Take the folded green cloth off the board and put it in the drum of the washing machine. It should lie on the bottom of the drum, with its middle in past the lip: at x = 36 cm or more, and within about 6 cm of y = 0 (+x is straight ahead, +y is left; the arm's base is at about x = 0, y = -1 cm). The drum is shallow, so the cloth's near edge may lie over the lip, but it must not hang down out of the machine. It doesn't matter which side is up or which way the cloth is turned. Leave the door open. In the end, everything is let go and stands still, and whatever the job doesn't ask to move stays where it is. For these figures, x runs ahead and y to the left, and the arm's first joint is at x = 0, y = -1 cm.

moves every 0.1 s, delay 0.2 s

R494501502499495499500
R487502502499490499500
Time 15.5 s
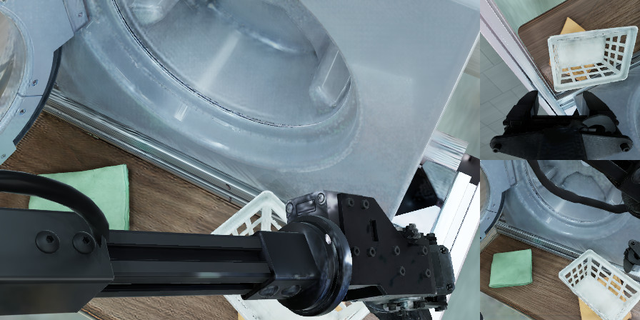C560 R525636295502598522442483580051

R479502505498482498500
R473502507497478497500
R470502509498474496500
R469503509498472495500
R468503508497472496500
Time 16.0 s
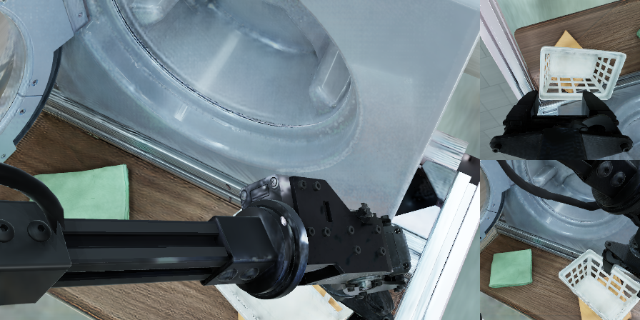C560 R514637298499598518417489555051

R468503509498471497500
R469503509498471497500
R470503509498471496500
R471502509499471497500
R472502508499470497500
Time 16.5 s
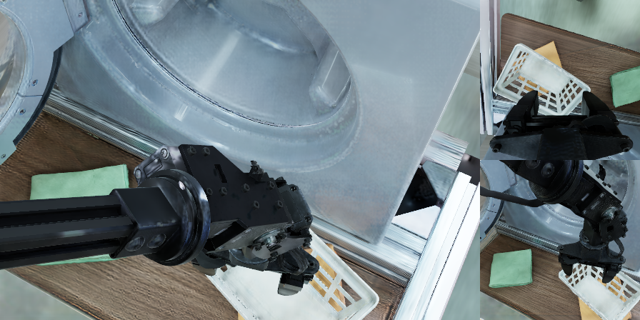C560 R499638303496599513400495508051

R472503507498470497500
R472502508499471497500
R473503507499470497500
R474503507499470497500
R474503507499471498500
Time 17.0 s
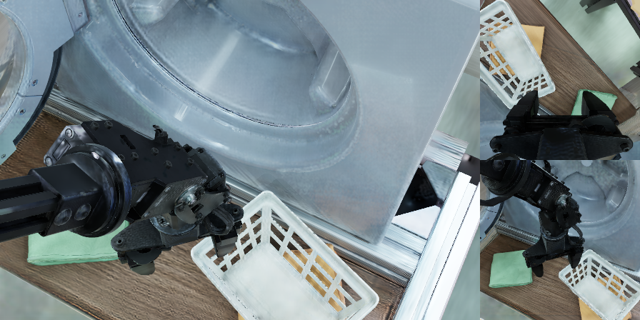C560 R486640307496600508409499458051

R474504507499471498500
R475505507499470497500
R475506507499470497500
R475509506499470498500
R475512504498470499500
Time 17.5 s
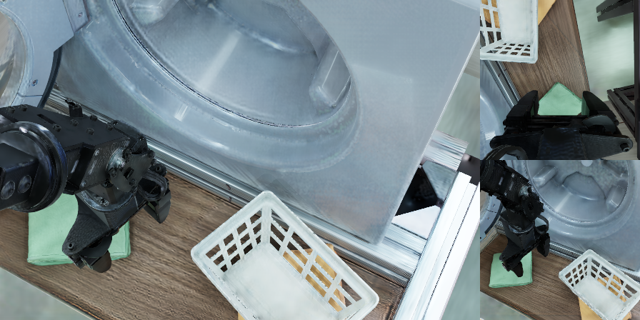C560 R475641311498600505437502422051

R476517504498470498500
R477521504498470498500
R481528502497473498500
R486534500497477498500
R490533498497482498500
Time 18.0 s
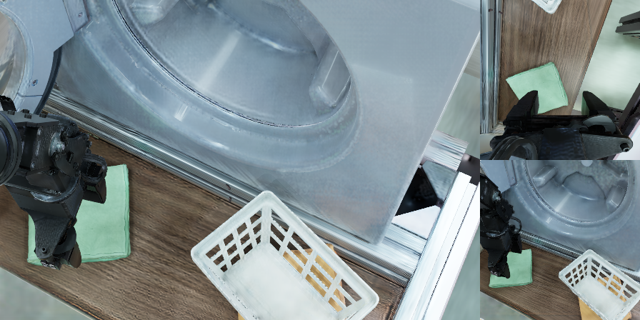C560 R465649315500600503483503401051

R492530497497485499500
R494521498498489499500
R496515498498494500500
R499507500500496500500
R500503499
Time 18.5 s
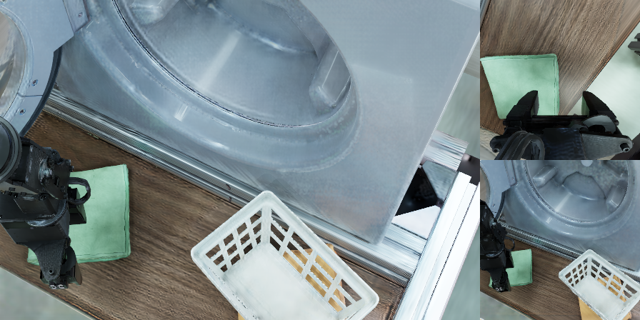C560 R461662314502600499508499400051

hold
hold
hold
R500503500
R500506500
